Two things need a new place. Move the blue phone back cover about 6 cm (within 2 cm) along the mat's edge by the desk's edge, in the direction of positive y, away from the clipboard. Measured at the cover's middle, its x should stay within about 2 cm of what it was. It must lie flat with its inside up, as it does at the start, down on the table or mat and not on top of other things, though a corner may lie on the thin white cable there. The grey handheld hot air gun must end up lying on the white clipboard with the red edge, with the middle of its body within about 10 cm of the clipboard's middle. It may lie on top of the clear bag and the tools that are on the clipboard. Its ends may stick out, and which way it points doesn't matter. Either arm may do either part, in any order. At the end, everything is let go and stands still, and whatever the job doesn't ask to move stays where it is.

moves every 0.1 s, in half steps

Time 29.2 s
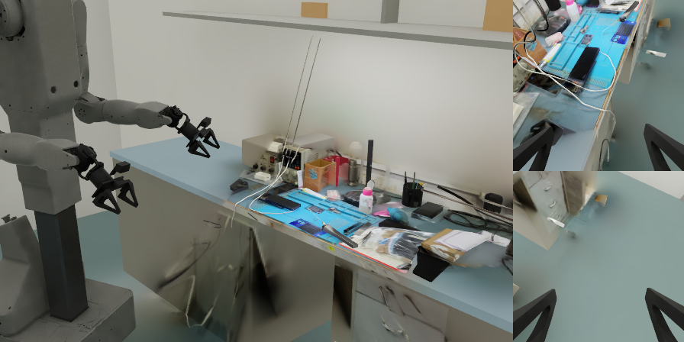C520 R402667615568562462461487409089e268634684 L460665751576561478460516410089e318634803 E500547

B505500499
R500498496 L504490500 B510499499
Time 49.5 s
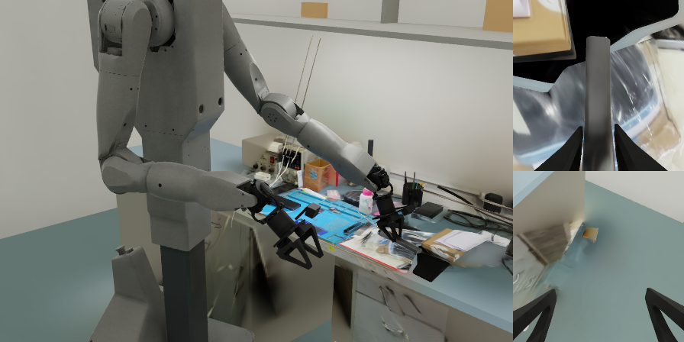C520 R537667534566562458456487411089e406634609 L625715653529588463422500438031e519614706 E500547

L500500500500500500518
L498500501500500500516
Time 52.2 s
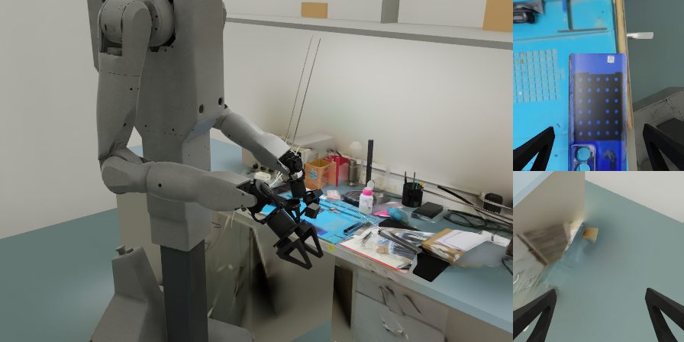C520 R537667534566562458456487411089e406634609 L550715691526591468423500436087e450624761 E500547

L503494501
L504496500
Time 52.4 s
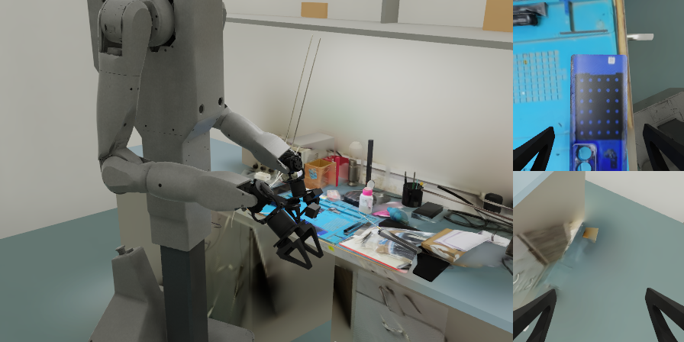C520 R537667534566562458456487411089e406634609 L550714691526591468423500436087e449624761 E500547

hold
hold
L505502496502500499500
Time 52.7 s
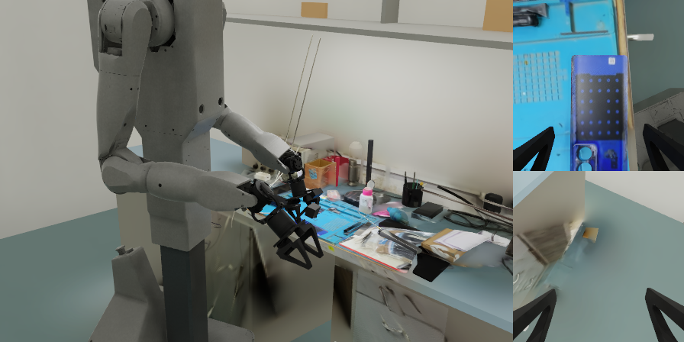C520 R537667534566562458456487411089e406634609 L550714691527591468423500436087e449624761 E500547

L507506492
L511506490503500501500
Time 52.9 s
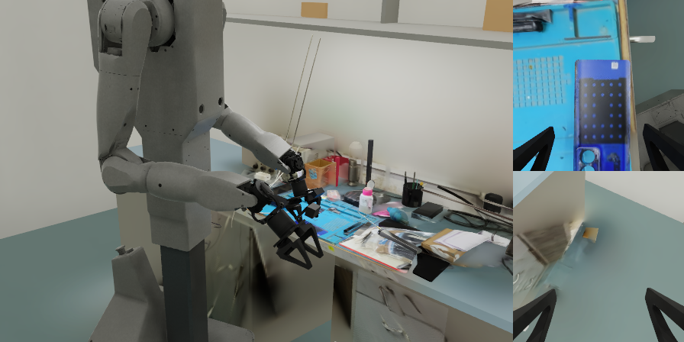C520 R537667534566562458456487411089e406634609 L552714691528591468423501436087e450624761 E500547

L510508488
L505508493
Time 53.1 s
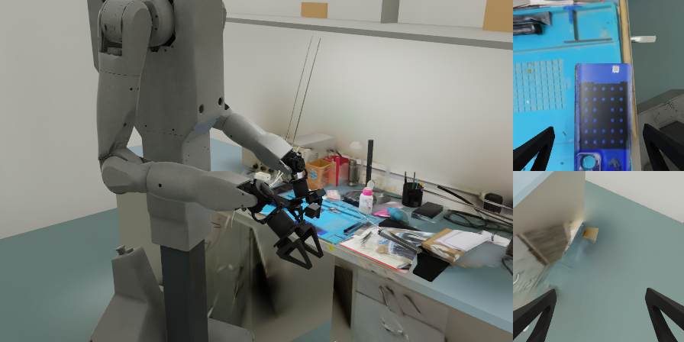C520 R537667534566562458456487411089e406634609 L553714690527591469423501436087e452624760 E500547

L503510496
L499514498
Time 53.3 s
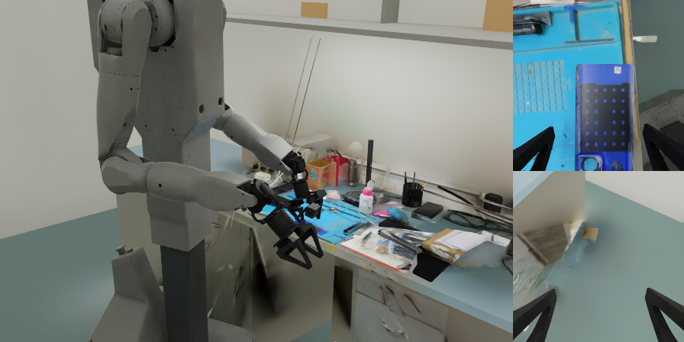C520 R537667534566562458456487411089e406634609 L553715690527591469423501436087e452625759 E500547

L499518498
L499516498
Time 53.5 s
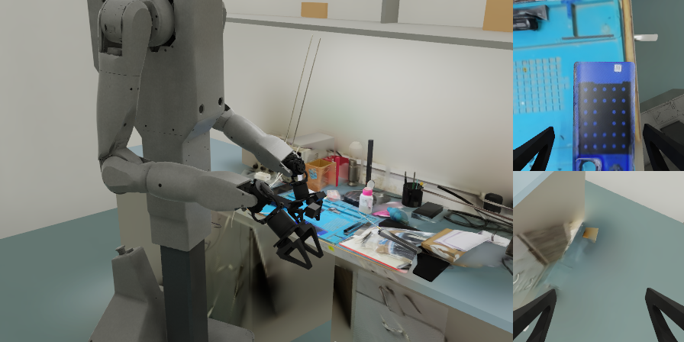C520 R537667534566562458456487411089e406634609 L553717690527591469423501436087e452625758 E500547

L499516498
L501516497
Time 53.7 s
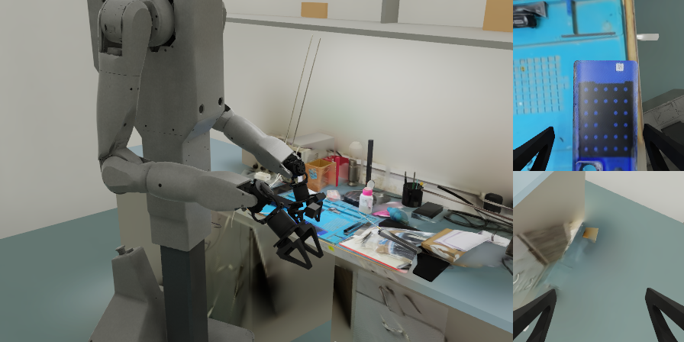C520 R537667534566562458456487411089e406634609 L553719690527591469423501436087e453625758 E500547

L498512496
L500506496
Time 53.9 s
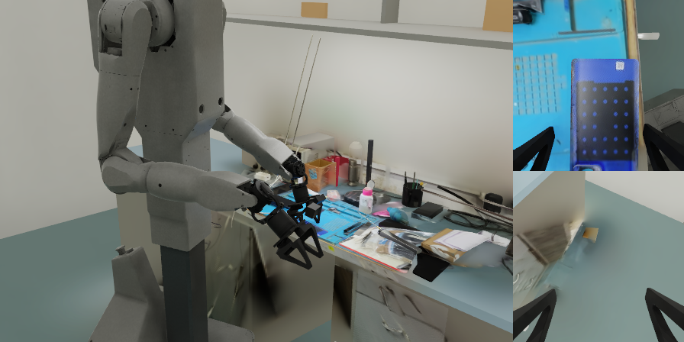C520 R537667534566562458456487411089e406634609 L553720690527591469423501436087e453625757 E500547

hold
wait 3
L496504497502500499495
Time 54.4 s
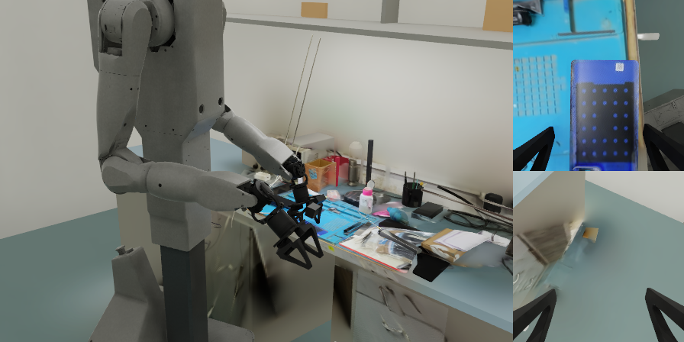C520 R537667534566562458456487411089e406634609 L553720690527591470423501436087e453625757 E500547

L494506496502500499495
L493504495500500500492
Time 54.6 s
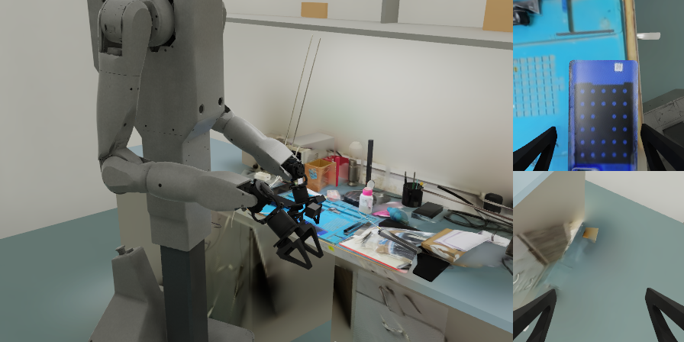C520 R537667534566562458456487411089e406634609 L553720689527591470423502436083e453626757 E500547

L496502497498500501492
L498500501500500500492
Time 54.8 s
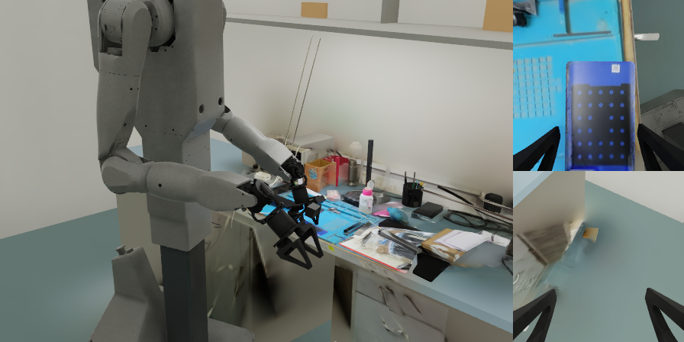C520 R537667534566562458456487411089e406634609 L552720689527591470423502436075e452626757 E500547

L499502503500500500492
L499502503500500500492
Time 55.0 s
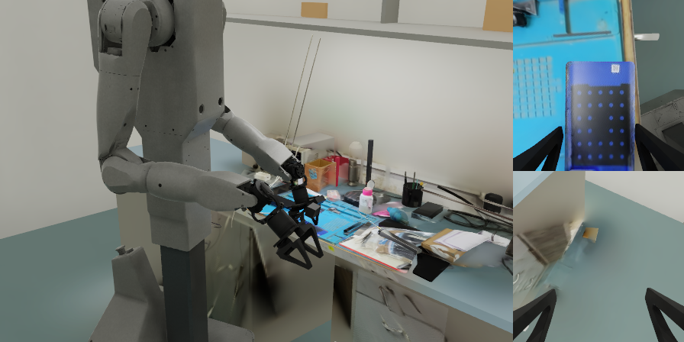C520 R537667534566562458456487411089e406634609 L552720689528591469423502436069e452626757 E500547

L499500503500500500492
L499500503501500502492
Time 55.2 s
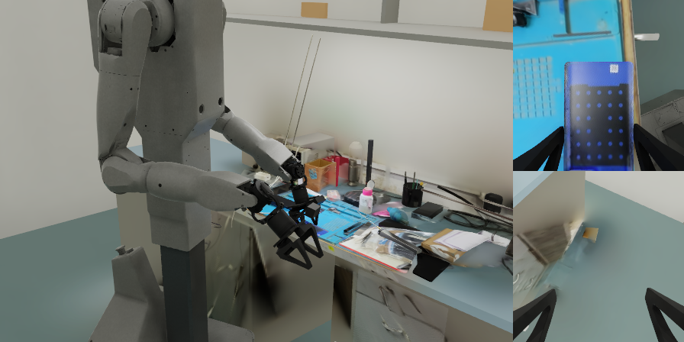C520 R537667534566562458456487411089e406634609 L552720689528591469423502436067e452626757 E500547

L500500500500500500495
L500500500500500500495
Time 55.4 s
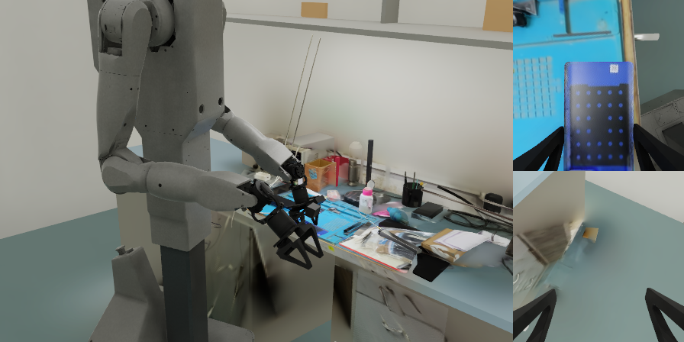C520 R537667534566562458456487411089e406634609 L552720689528591469423502436067e452626757 E500547

L491490509500500500506
L486478520
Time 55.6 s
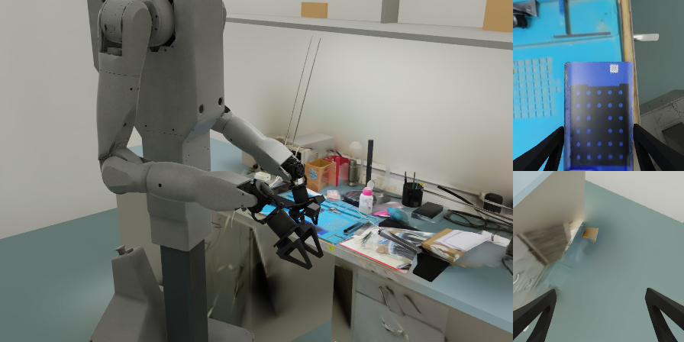C520 R537667534566562458456487411089e406634609 L552719689528591469423502436067e452625757 E500547

L472482534
L463496552
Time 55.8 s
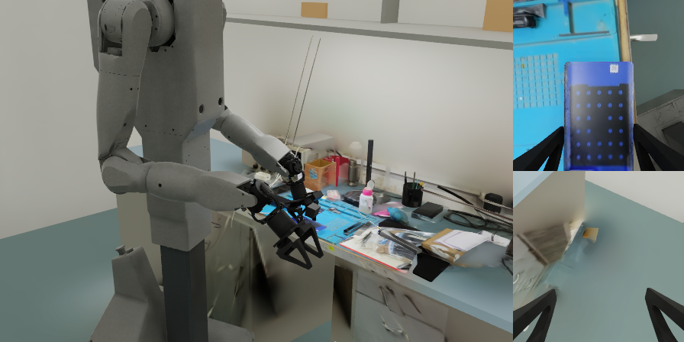C520 R537667534566562458456487411089e406634609 L551716690529591469423503436067e450624759 E500547

L462504550
L464506540
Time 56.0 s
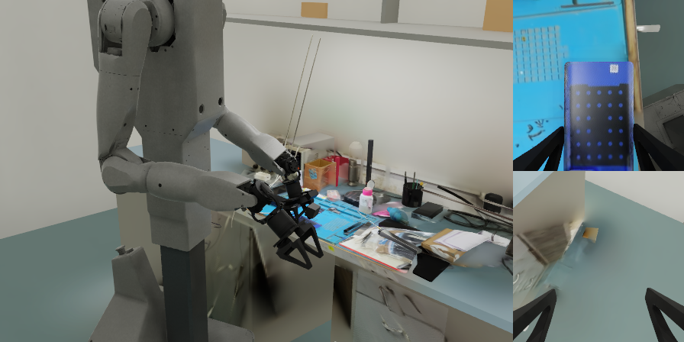C520 R537667534566562458456487411089e406634609 L546718697528591470423503436067e446622763 E500547

L477508525
L486510513
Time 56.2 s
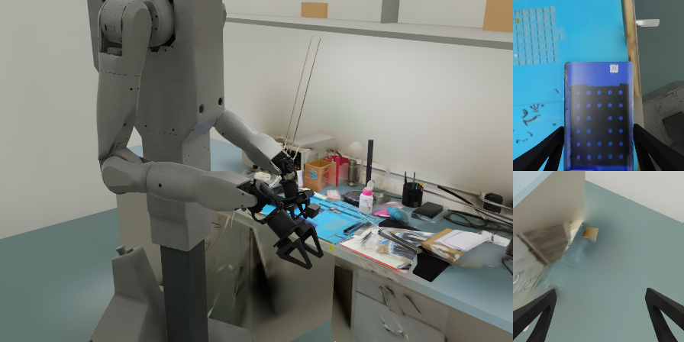C520 R537667534566562458456487411089e406634609 L543719700527591470423502436067e444621765 E500547

L491514509
L496512506
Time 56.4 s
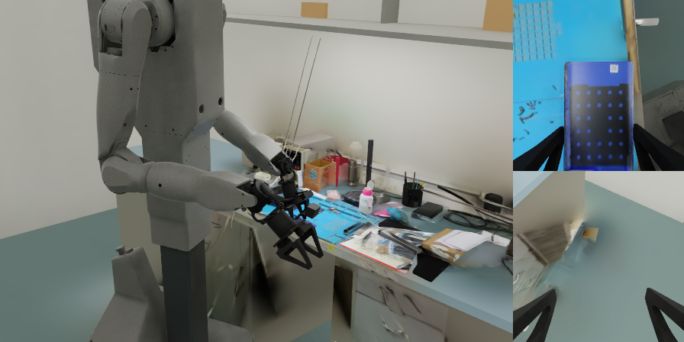C520 R537667534566562458456487411089e406634609 L543720700528591470423502436067e444621765 E500547

L498508505
hold
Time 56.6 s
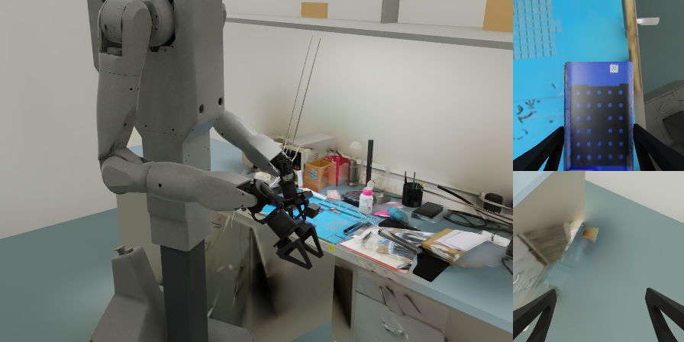C520 R537667534566562458456487411089e406634609 L543720700528591470423502437067e444621765 E500547

hold
hold
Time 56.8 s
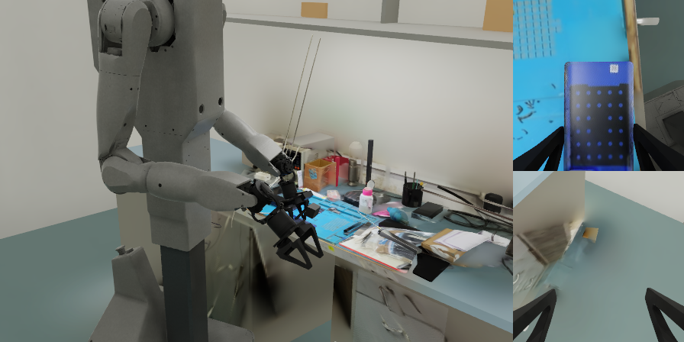C520 R537667534566562458456487411089e406634609 L543720700528591470423502437067e444621765 E500547

L498502501500500500518
L498502501500500500518
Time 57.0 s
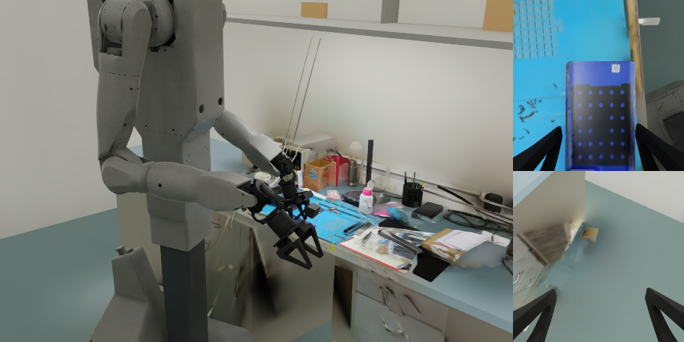C520 R537667534566562458456487411089e406634609 L543720701528591470423503436077e444621765 E500547

L497500499501500502512
L498500496
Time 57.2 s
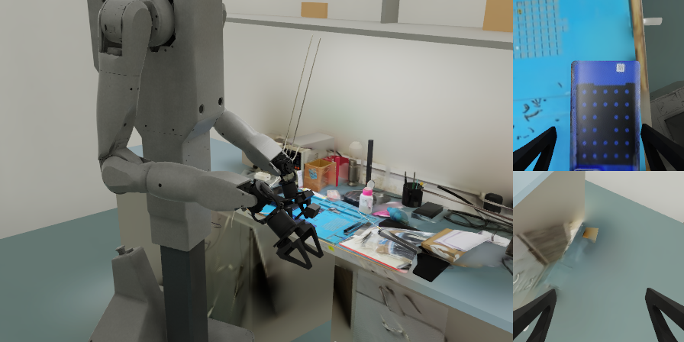C520 R537667534566562458456487411089e406634609 L544720702528591470423503436083e444621765 E500547

hold
hold
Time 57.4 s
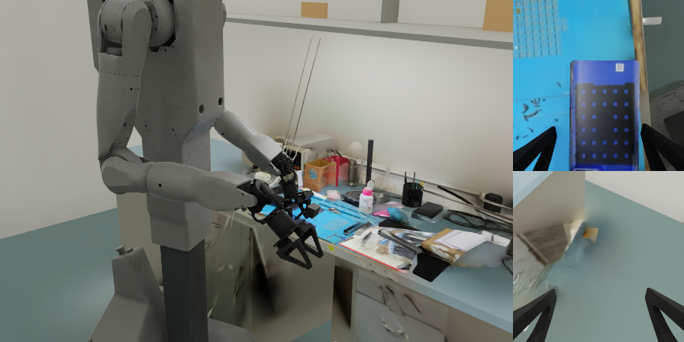C520 R537667534566562458456487411089e406634609 L544720701528591470423503436083e444621765 E500547

hold
L496472502
L495446504
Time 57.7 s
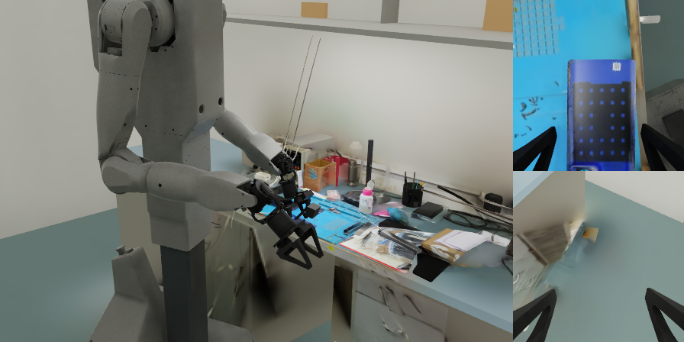C520 R537667534566562458456487411089e406634609 L543718700527592470423502436083e444620766 E500547

L494408510
L489394528
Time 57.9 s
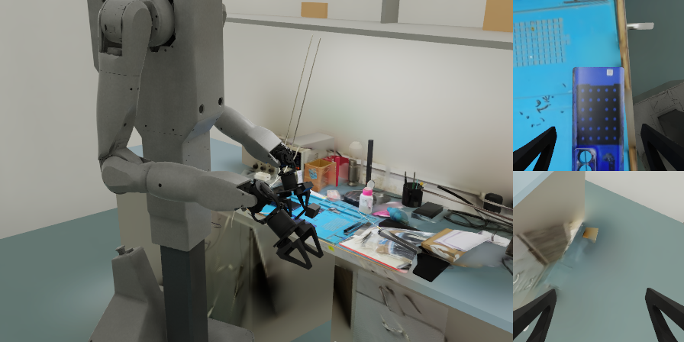C520 R537667534566562458456487411089e406634609 L542708701527591470423502436083e441618770 E500547

L489432523
L494478510
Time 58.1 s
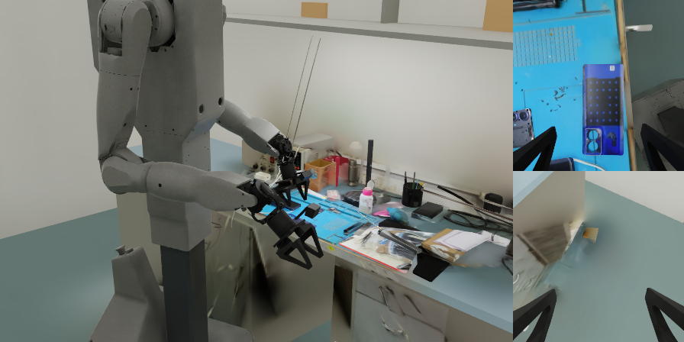C520 R537667534566562458456487411089e406634609 L541702704528591470423503437083e439615774 E500547

L495504504
hold
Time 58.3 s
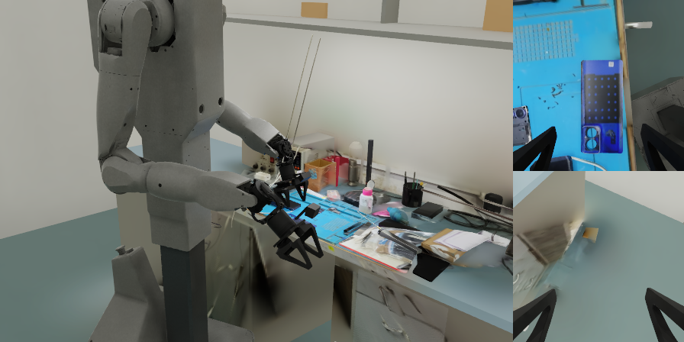C520 R537667534566562458456487411089e406634609 L541703704527592470423502437083e439615774 E500547

L504498500
L504498503
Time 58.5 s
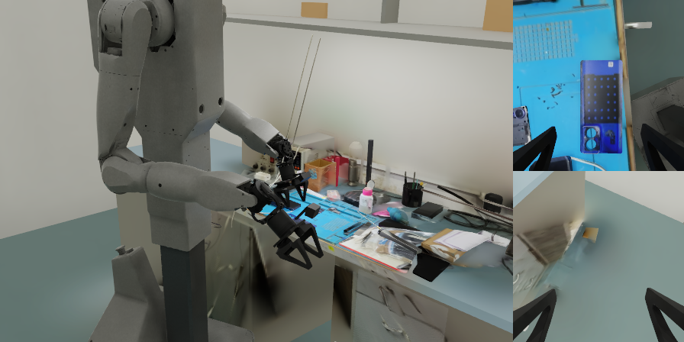C520 R537667534566562458456487411089e406634609 L540703704527592470423502437083e439615774 E500547

hold
hold
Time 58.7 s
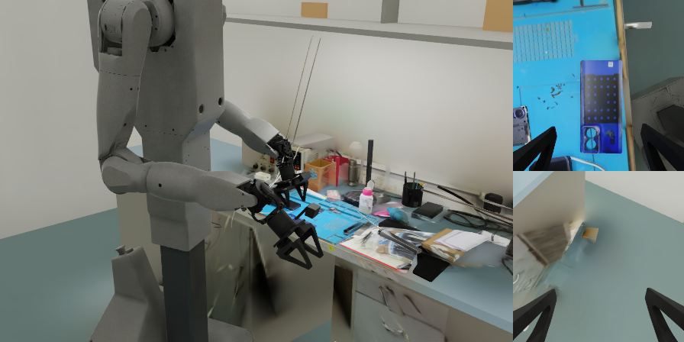C520 R537667534566562458456487411089e406634609 L540703704527592470423502437083e439615774 E500547

hold
hold
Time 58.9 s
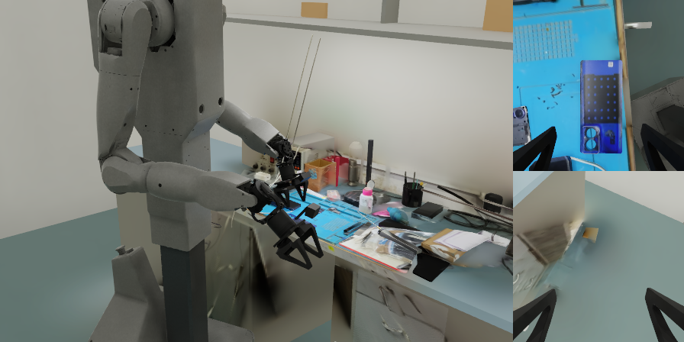C520 R537667534566562458456487411089e406634609 L540703704527592470423502437083e439615774 E500547

hold
hold
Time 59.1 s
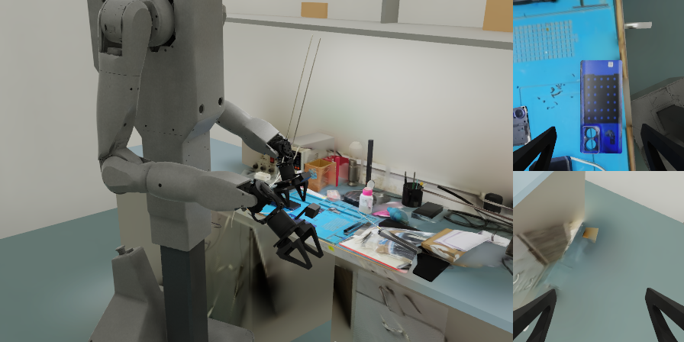C520 R537667534566562458456487411089e406634609 L540703704527592470423502437083e439615774 E500547

hold
hold
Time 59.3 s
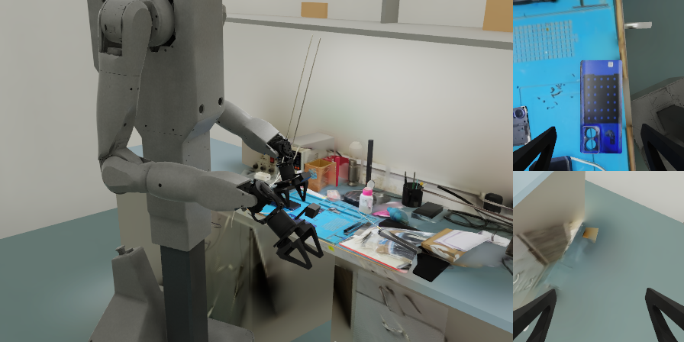C520 R537667534566562458456487411089e406634609 L540703704527592470423502437083e439615774 E500547

hold
hold
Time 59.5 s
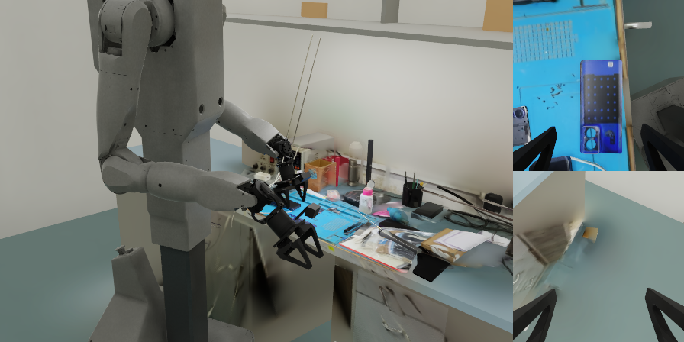C520 R537667534566562458456487411089e406634609 L540703704527592470423502437083e439615774 E500547

done
